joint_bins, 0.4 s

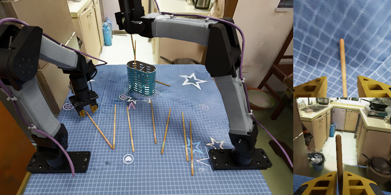R joints 51 120 115 -4 43 1, 460 82 362, 98 13 -12, 14 -98 10, 4. L joints -11 89 46 -49 0 -46, 224 265 34, -2 0 -100, 57 -82 -1, 31. Camera -319 21 582, 76 -2 -65, -2 -100 0

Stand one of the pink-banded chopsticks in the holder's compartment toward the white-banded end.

128 128 128 128 128 127 0 128 133 123 138 128 128 88
